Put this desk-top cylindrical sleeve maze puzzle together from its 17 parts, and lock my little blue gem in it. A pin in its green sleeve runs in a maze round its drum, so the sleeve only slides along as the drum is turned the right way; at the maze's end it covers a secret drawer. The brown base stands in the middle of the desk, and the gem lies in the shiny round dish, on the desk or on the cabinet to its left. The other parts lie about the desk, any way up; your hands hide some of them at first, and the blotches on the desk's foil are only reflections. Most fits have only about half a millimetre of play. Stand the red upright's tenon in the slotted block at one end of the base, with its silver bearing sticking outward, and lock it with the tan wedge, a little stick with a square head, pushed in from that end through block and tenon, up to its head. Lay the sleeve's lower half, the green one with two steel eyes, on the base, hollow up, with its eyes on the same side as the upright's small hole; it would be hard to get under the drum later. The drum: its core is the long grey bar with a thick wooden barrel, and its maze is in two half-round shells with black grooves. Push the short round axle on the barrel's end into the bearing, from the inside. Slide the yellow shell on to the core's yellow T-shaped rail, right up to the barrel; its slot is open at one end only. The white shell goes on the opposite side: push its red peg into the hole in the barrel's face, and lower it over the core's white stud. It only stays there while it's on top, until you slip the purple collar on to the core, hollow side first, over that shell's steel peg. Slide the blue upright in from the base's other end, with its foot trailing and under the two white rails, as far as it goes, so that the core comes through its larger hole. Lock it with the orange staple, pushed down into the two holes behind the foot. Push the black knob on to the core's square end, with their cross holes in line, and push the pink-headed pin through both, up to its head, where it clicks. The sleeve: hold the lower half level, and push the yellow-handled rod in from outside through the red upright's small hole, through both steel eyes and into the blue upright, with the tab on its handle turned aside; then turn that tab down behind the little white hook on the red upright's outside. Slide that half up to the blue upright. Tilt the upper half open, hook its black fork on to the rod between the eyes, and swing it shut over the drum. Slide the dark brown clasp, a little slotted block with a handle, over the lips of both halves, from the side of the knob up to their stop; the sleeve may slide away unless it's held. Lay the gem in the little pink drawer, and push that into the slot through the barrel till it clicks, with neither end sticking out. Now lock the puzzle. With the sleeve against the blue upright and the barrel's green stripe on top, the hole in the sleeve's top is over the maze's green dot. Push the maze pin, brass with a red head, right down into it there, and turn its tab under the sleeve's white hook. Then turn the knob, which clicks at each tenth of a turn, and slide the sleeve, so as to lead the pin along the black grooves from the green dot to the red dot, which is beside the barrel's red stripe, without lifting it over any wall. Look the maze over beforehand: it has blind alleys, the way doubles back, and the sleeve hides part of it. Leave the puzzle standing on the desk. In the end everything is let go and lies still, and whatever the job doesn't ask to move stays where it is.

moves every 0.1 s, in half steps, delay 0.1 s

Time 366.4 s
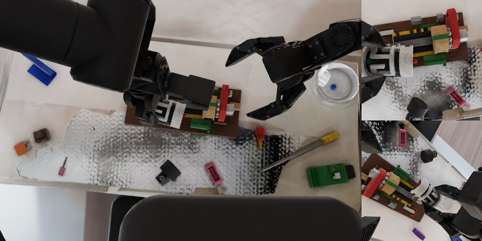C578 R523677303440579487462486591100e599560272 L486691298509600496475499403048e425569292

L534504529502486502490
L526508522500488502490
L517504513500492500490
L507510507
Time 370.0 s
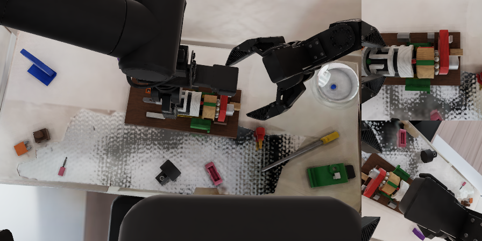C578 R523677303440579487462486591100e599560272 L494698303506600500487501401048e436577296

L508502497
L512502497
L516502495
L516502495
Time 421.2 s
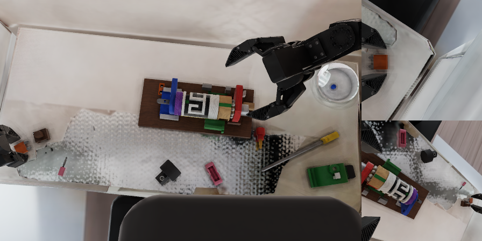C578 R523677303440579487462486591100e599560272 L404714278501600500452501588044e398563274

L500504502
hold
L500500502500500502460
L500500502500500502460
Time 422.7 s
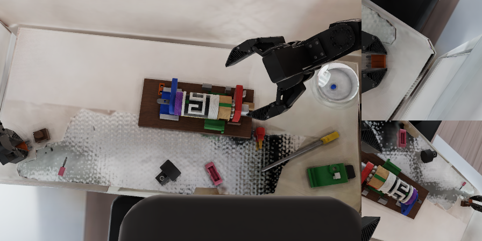C578 R523677303440579487462486591100e599560272 L404713278500600499452501588025e399563274

L523422518502486500490
L546450532502474500490
L538476525502484498490
L542494527502482498490
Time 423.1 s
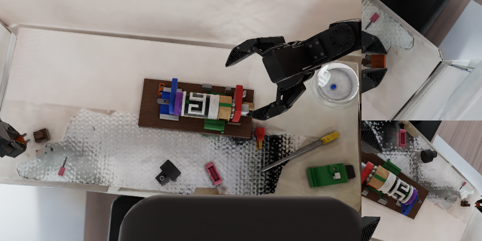C578 R523677303440579487462486591100e599560272 L409701281500600499443501582025e402552272

L554504528500472500490
L544504526502482500490
L542506527502482500490
L552508530500472500490
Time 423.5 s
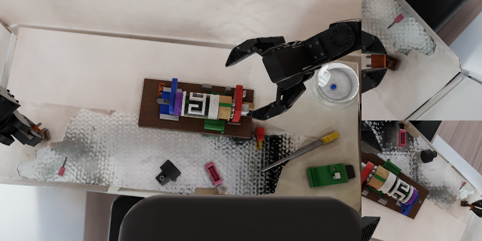C578 R523677303440579487462486591100e599560272 L418701286500600499429500570025e404554275

L544506526502482500490
L542506525500482500490
L554508528500470500490
L542504527502480500490
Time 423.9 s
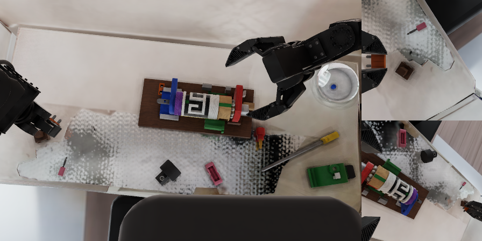C578 R523677303440579487462486591100e599560272 L427702291500600499418500558025e407556278

L542506523500482498490e524510520
L552508530500472500490
L540506527502482500490
L542506525502482500490
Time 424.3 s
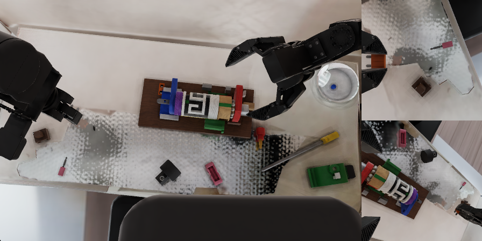C578 R523677303440579487462486591100e599560272 L436703296501600500410501543025e412559283

L552508530500470502490
L542504525502480500490
L540506525502482498490
L544506524500476500490
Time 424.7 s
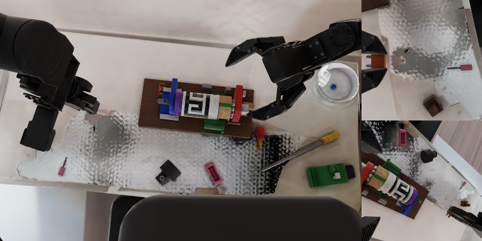C578 R523677303440579487462486591100e599560272 L445704301500600500404500528025e416562286

L542506525500480500490
L533512519500486500490
L525516516502486500490
L523516512502488500490
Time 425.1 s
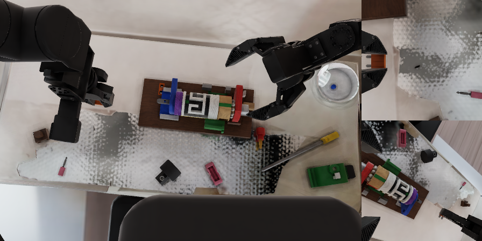C578 R523677303440579487462486591100e599560272 L453707306501600501401500513025e419565289

L511510507500494500490
L504512502
L500514502
L500516500
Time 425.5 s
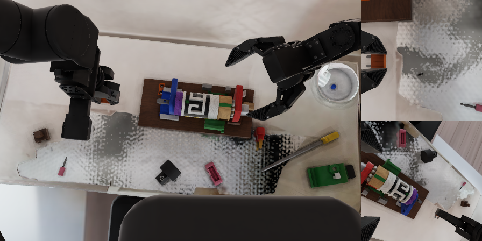C578 R523677303440579487462486591100e599560272 L454709307500600500401500510025e420568290

L500516502
L500516500
L500516500
L500510502
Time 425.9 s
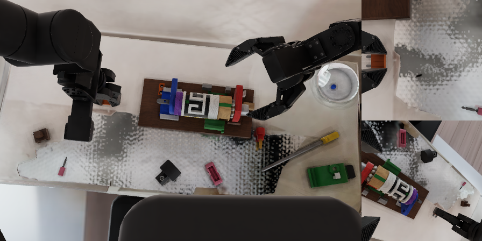C578 R523677303440579487462486591100e599560272 L455712307501600500400500510025e421570291

L500504502
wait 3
L500504500
L500506498
L498508498
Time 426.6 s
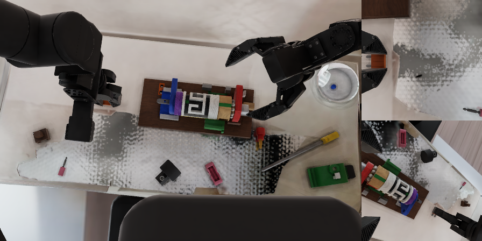C578 R523677303440579487462486591100e599560272 L455713307500600501401500510025e421571291

L498508498502500500490
L498508498
L499508492
L496506496
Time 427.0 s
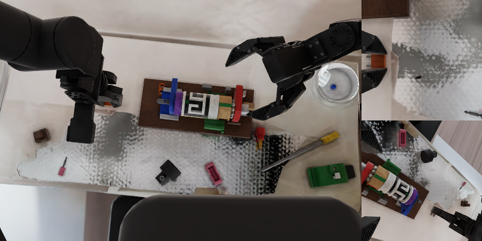C578 R523677303440579487462486591100e599560272 L455714307501600502401501510025e421572291

L496504496
L500500500
hold
L500498500
hold
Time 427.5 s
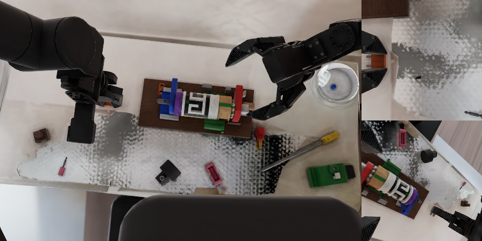C578 R523677303440579487462486591100e599560272 L455715307501600502401501510025e422573291

hold
L498500500500500500520
L498500500500500500520
L498500500500500500518
L498500500500500500508
hold
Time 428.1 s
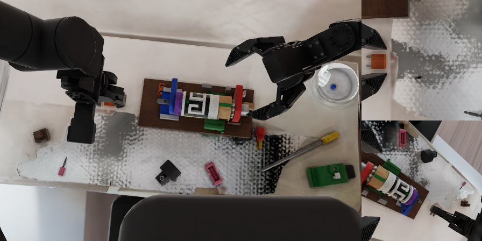C578 R523677303440579487462486591100e599560272 L455715307501600502401501510043e422572291

hold
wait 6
R497510516509500493500 L500470498502500500500
R493520534515502483500 L500440496506500498500
R487516531513500483500 L500434500506500498500
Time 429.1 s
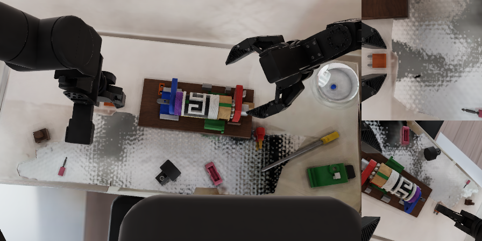C578 R524678305443582491462484591100e597559273 L455711306501600502401501510044e420570290

R485518535516500479500 L500458494518500499500
R486524545520500476500 L499478490530498498500
R480524547522498474500e444492520 L500492470530498496500
R482526547520500474500e450502518 L500498474528500496500
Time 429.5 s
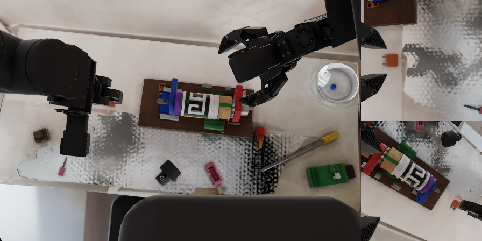C578 R522683314458591503460479589100e586556277 L455703307502598520401500510044e413565286

R482516523511500485500 L500504476514500497500
R484514519509498489500 L496506478512498499500
R492518527511500485500 L497502490518498499500
R488516527513500485500e483520513 L498506478514500499500
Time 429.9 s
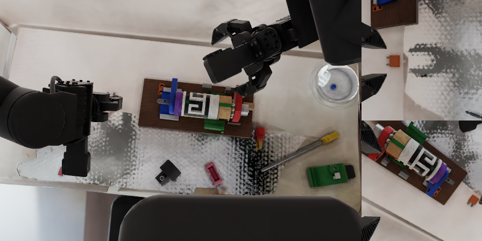C578 R520687321470595512457475587100e579556279 L455702305504594535401500510044e410569284

R491512517509500491500e503524508 L497506482510500499500
R490506501 L495504482518498499500
R496504498 L496504480528498498500
L494512469512500499500
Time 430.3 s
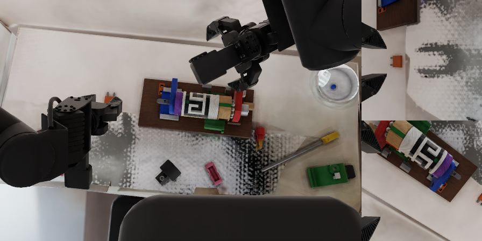C578 R518689324475595517456473586100e577559281 L455701305505587550401500510044e410576286

Re526518500 L492514471510500499500e521550514
Re530522498 L499502488524500498500e529570514
R496500496 L494512477516498499500
R496500496 L492514475516498499500
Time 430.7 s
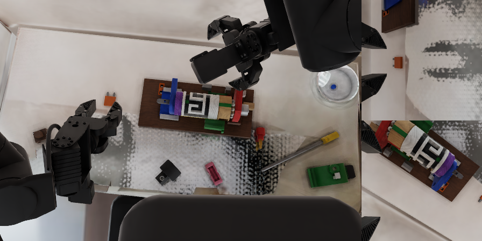C578 R519689324476595517456473586100e580561281 L455701301507579561401501510044e413588288

L497504486524500498500
Re516514499 L495512482516500499500
Re516514499 L497510490506498500500
R496502496 L500504498
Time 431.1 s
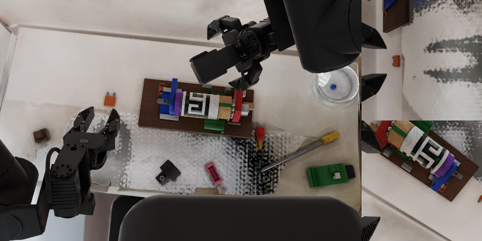C578 R519689324476595517456473586100e582562281 L454702299507570571401500510044e414600286

Le492502495
Le492500495
hold
hold
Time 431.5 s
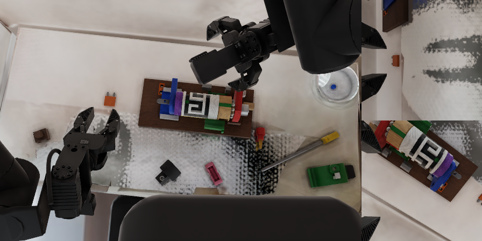C578 R518689324475595517456473586100e582563281 L454702299507570571400500510044e413601286

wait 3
L501516512
L502528524498502500500
L504528530
L502516520
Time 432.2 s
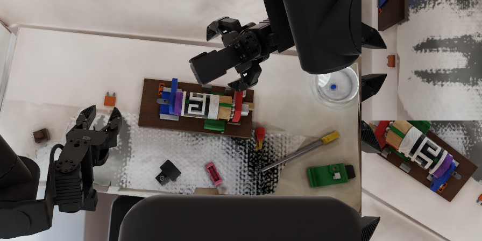C578 R518689324475595517456473586100e582563281 L454707302507571570401500510044e414602286

L503512516500502500500e494500498
L503514516e492500495
L499512518
L501506512
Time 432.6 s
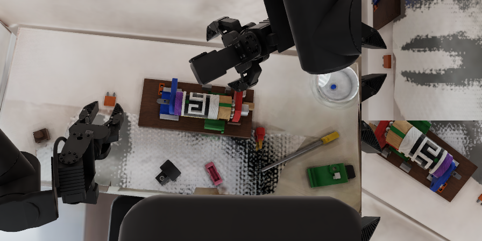C578 R518689324475595517456473586100e583563281 L455709304508571569401500511044e414602286

L499508508
L501510510
L501510512
L503510512
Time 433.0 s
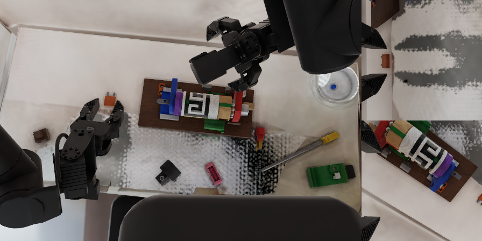C578 R518689324475595517456473586100e583563281 L455711306508571570401500511044e414603286

L501506508
L502502504
hold
L500500502500500500460
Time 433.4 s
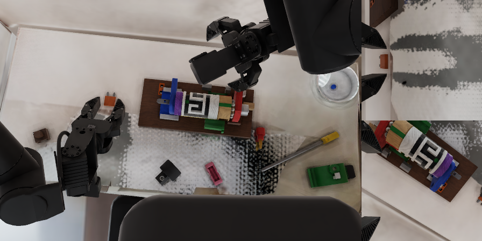C578 R518689324475595517456473586100e583563281 L455712307508571570401500511044e414603286

L500500502500500500460
L502500502500500500466
L502500502500500500477
L500498502500500500477
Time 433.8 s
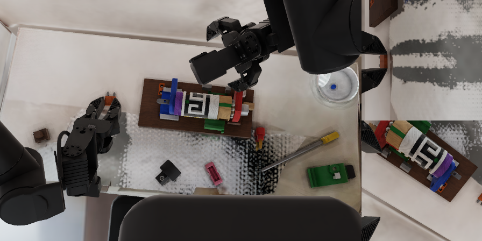C578 R518689324475595517456473586100e583563281 L455712307508571570401500511025e414603286

L500498502500500500477
hold
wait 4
L499456492
L499412484
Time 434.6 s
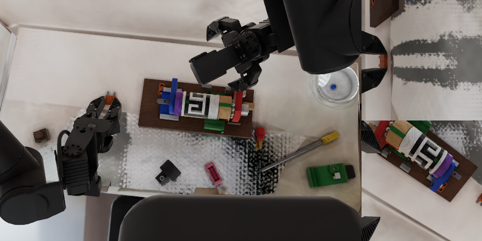C578 R518689324475595517456473586100e583563281 L455711307508572569401500511025e414601286

L507424491489490491490
L512456501479482482490
L519476508480478480490
L523486512480478480490
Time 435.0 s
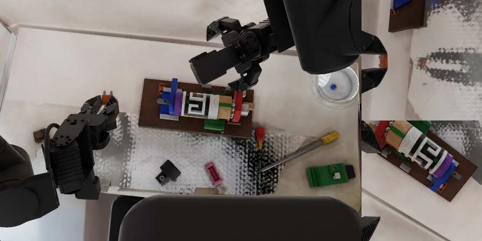C578 R518689324475595517456473586100e583563281 L456700305507578562400508502025e409589286

L527492512478478478490
L527490516480478478490
L527490516480478478490
L525490516480478478490
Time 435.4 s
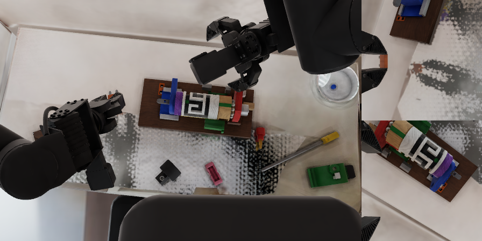C578 R518689324475595517456473586100e583563281 L460700306510587549404520483025e401583280

L527490518480478480490
L524492520480478480490
L524492520482478478490
L520494520480478480490
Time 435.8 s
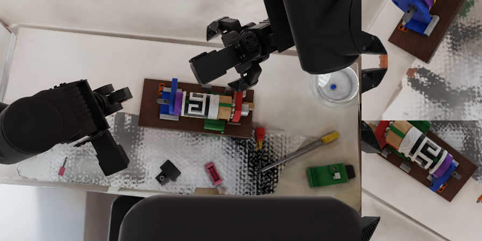C578 R518689324475595517456473586100e583563281 L465699307516592535412529463025e395582274

L519496516478478480490
L521496518480478480490
L519498516480478480490
L519498516480478480490
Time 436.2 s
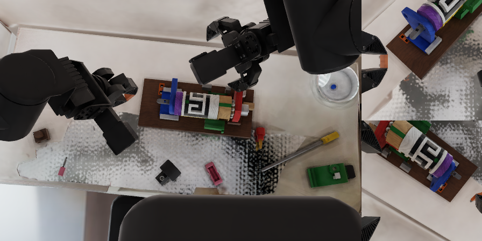C578 R518689324475595517456473586100e583563281 L469699308525594523424533445025e392583271

L517500515477478482490
L517500513477478482490
L517500515477478482490
L517500513477478482490
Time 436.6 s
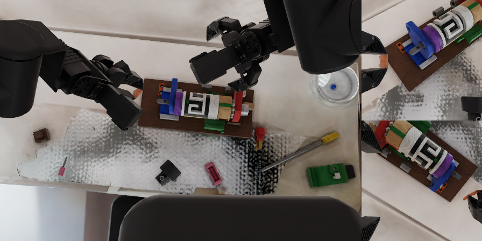C578 R518689324475595517456473586100e583563281 L473699310535593511438532428025e391585271

L517502513478478480490
L517502511478478480490
L515504511477478482490
L515502511477478482490
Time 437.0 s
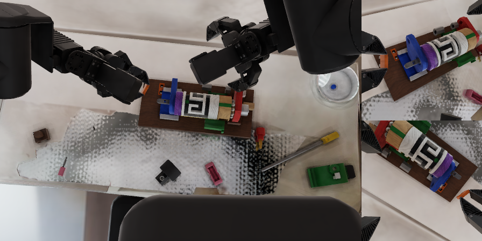C578 R518689324475595517456473586100e583563281 L477699312547588502455526414025e392589271

L517502509477478482490
L515504509475478482490
L517504507475478482490
L515506509477478482490
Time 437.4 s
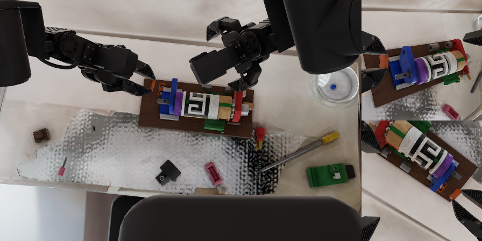C578 R518689324475595517456473586100e583563281 L481698313559580496473515405025e393592272

L517508507477480482490
L515512507475480482490
L508520503485488491490
L500524500496496498490
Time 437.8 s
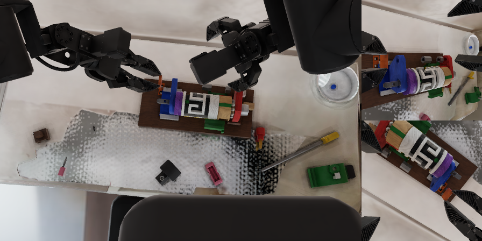C578 R518689324475595517456473586100e583563281 L485699315570571493488502401025e395597272

L502520498
L500518500e511504509
L500518498e511504511
L498518500
